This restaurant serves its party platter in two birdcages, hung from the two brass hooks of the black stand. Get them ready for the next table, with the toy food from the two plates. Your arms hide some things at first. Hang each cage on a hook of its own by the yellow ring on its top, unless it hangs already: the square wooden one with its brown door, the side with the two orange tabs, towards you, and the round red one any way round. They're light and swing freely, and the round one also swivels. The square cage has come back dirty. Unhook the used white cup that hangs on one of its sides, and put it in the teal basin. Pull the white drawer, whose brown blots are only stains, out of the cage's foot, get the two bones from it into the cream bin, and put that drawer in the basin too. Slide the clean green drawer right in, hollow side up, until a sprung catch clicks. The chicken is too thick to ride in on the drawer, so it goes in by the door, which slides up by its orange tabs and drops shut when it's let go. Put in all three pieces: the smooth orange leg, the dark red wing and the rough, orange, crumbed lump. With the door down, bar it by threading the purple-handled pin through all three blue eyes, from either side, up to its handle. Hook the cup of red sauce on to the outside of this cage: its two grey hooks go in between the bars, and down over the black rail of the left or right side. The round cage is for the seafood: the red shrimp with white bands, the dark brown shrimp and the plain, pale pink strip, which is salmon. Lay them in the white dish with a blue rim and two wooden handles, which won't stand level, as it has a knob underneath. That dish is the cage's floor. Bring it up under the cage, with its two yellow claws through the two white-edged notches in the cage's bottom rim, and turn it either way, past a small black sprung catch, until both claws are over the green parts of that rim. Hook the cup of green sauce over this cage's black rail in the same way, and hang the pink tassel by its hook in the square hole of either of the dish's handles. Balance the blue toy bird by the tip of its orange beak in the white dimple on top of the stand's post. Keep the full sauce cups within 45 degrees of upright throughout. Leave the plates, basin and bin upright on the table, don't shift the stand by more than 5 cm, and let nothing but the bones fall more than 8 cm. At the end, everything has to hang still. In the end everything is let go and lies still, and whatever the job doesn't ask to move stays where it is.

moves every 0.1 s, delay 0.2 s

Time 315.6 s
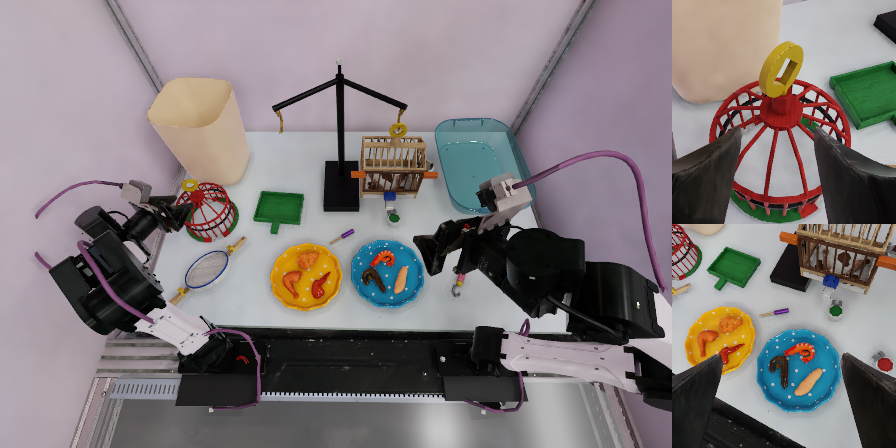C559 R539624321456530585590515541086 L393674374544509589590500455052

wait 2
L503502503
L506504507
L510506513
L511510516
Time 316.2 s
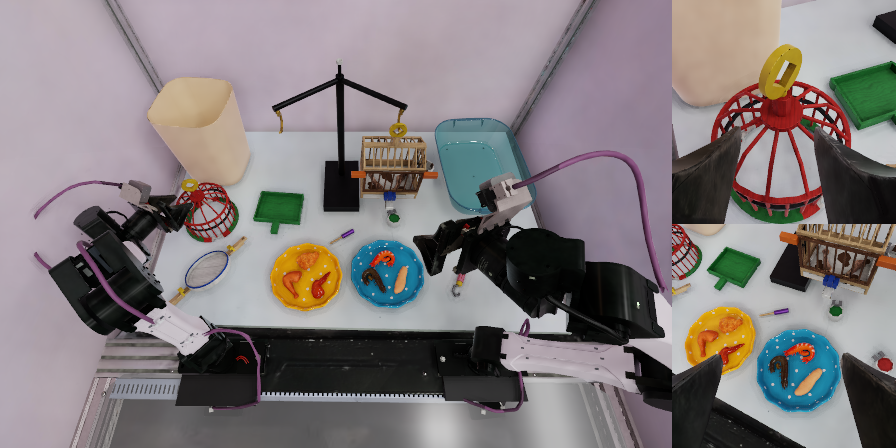C559 R539624321456530585590515541086 L393674374545508589589502455052

L512513517497499498500
L508512515496497497500
L505510513497496497500
L503508513497496498500
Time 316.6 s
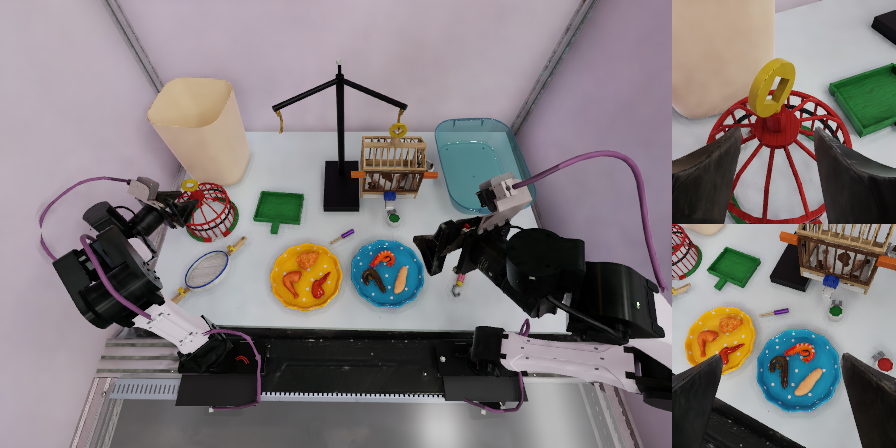C559 R539624321456530585590515541086 L396675378547507588588504453052

L503508512497497498500
L503508511497497497500
L503506511498497498500
L502505511498497498500
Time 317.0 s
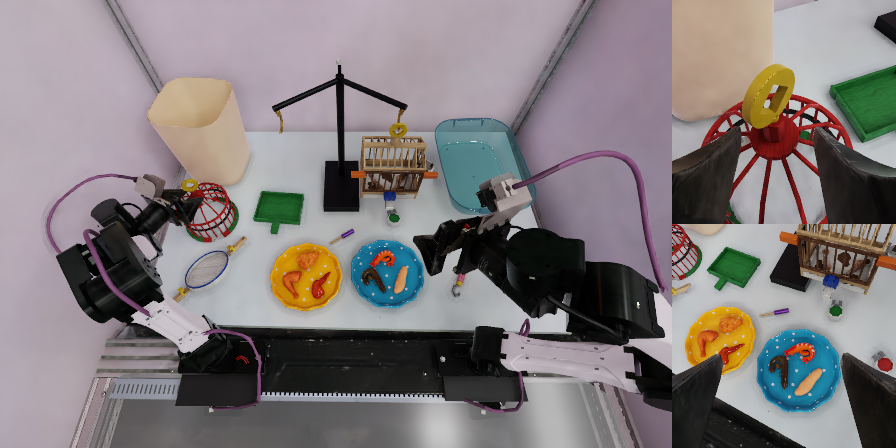C559 R539624321456530585590515541086 L398676380546508588588503453052

L501504509498497498500
L500503507498497498500
L499503506498497498500
L500504505498498498500
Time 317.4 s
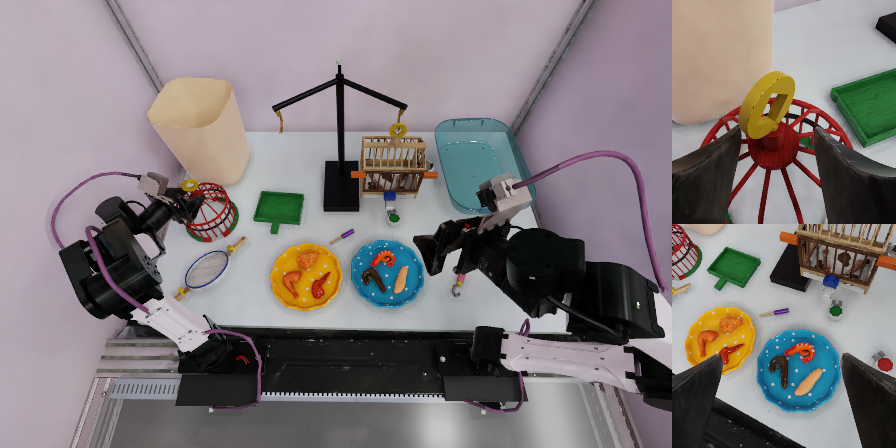C559 R539624321456530585590515541086 L398677382546508588589503454052

L500504505498498498500
L500504504498498497500
L500504504498498498500
L500502502
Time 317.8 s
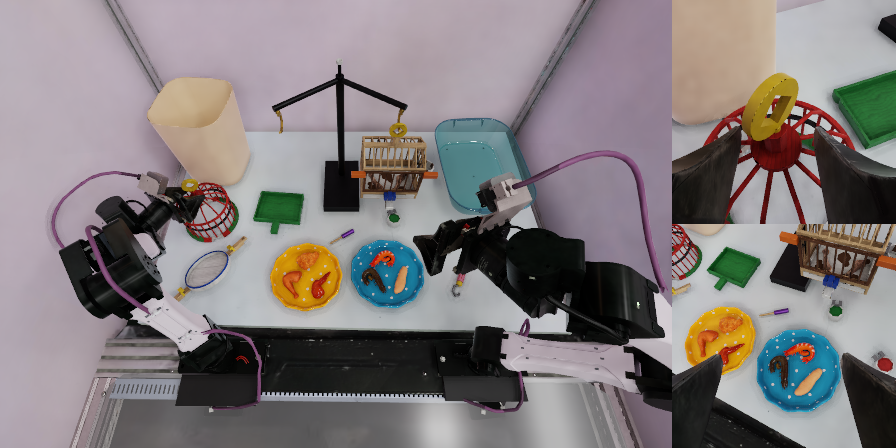C559 R539624321456530585590515541086 L398677383545508589589503454052

hold
hold
hold
hold
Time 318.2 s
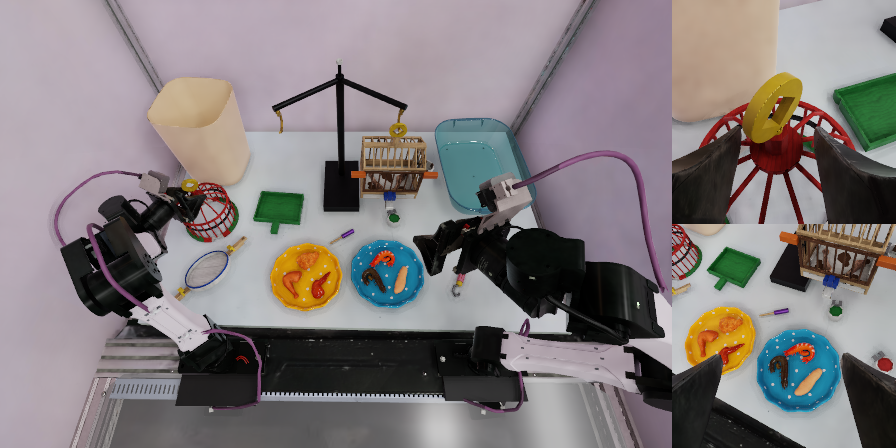C559 R539624321456530585590515541086 L398678383544509589590501456052

hold
L500499500500501500460
L500499500500501500460
L500500500500501500460
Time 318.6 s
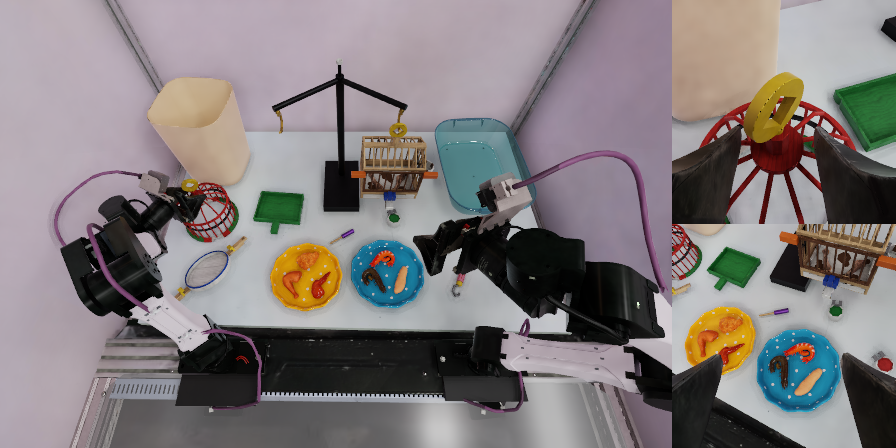C559 R539624321456530585590515541086 L398678383544509589590501456047

L501501499500501500484
L501501499500500500485
L501501499500500500485
hold
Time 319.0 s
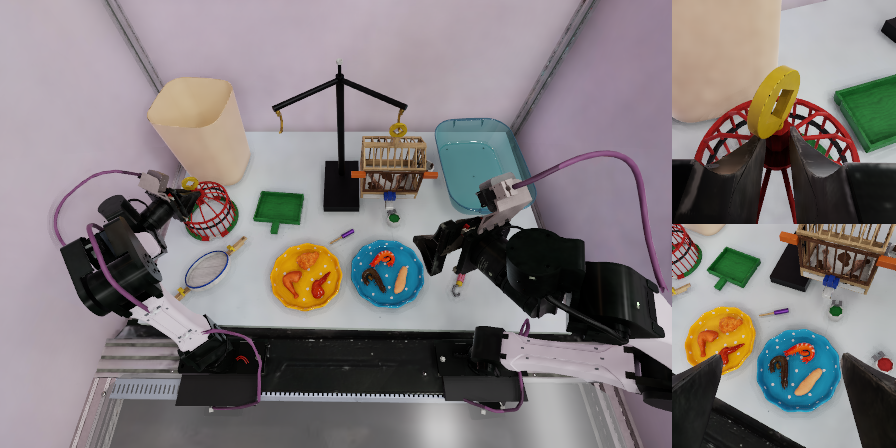C559 R539624321456530585590515541086 L398677384544509589590501456016

L502498498499500499490
L502496497497500498490
L505488496497501498490
L508480496497502498490
L519469495498504499490
L528460496501506500490
L538459497502508501490
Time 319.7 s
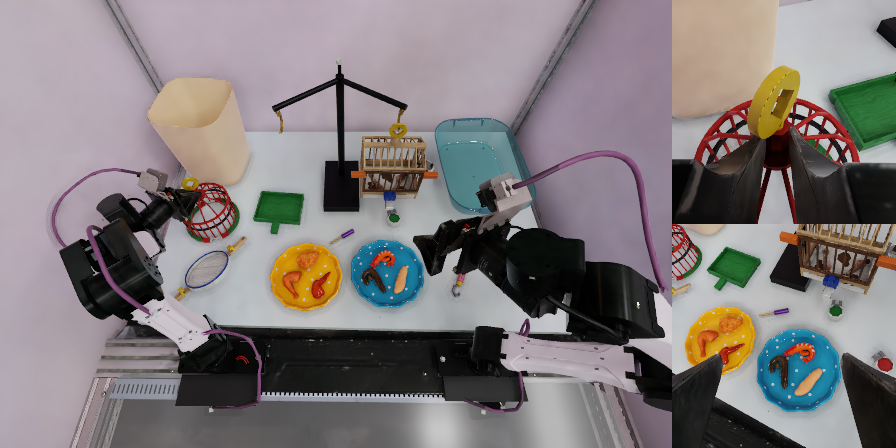C559 R539624321456530585590515541086 L399676383545511589590497456016

L542463497502509501490
L539471497500509500490
L539476498500509500490
L539477498500509499490
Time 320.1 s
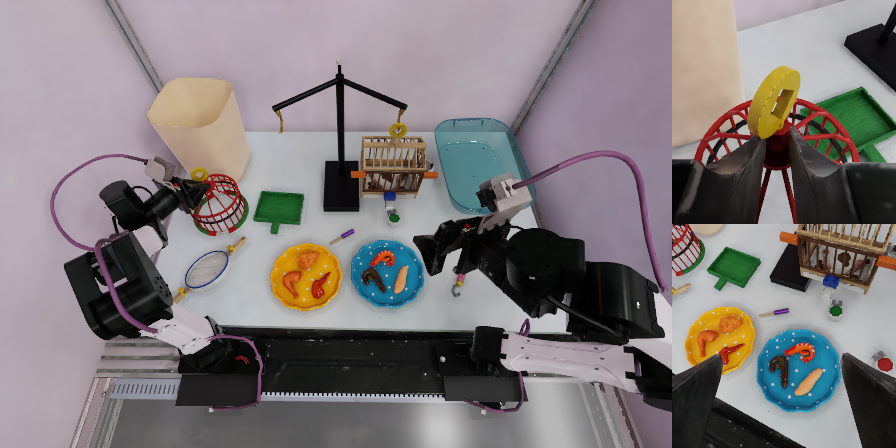C559 R539624321456530585590515541086 L410666382553510584585499447016

L541477499500509500490
L542475500500508500490
L541472501501508500490
L538473501501507500490
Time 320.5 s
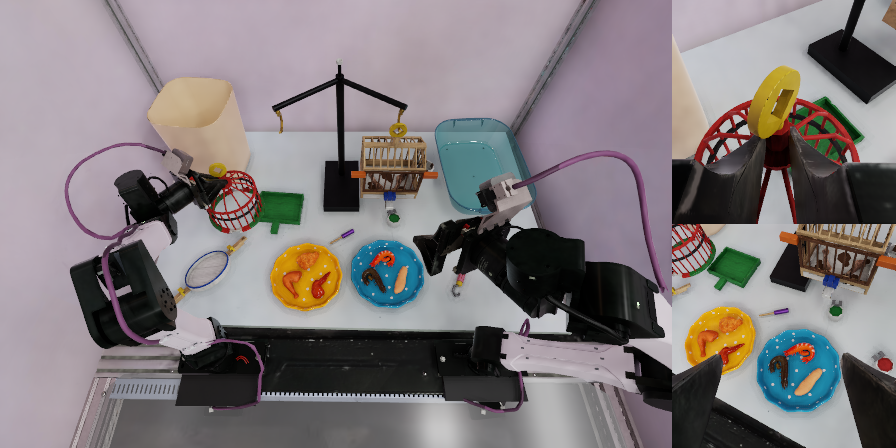C559 R539624321456530585590515541086 L424662382563511577578498437016

L538474503501506500490
L538474504500505500490
L537474504501504500490
L537471504501503500490
